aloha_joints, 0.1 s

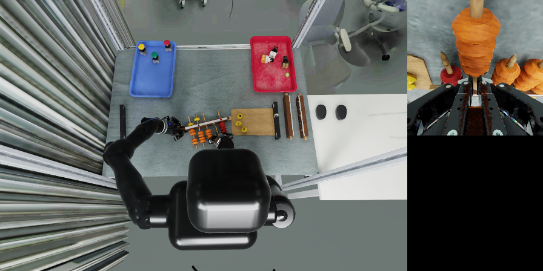R joints -16 -5 45 -95 -103 -32 -64, 390 -41 29, 56 15 -82, -26 97 0, 8. L joints -56 31 -94 -61 -42 -32 -6, 420 143 15, 17 -60 -78, 96 26 0, 21. Camera 8 14 1247, 30 2 -96, 1 -100 -2
[-0.974, 0.542, -1.645, -1.068, -0.738, -0.565, -0.108, 0.24, -0.271, -0.090, 0.778, -1.651, -1.797, -0.554, -1.114, 0.09]

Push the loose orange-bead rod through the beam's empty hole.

[-0.974, 0.542, -1.645, -1.068, -0.738, -0.565, -0.108, 0.00, -0.266, -0.085, 0.778, -1.626, -1.806, -0.546, -1.088, 0.00]
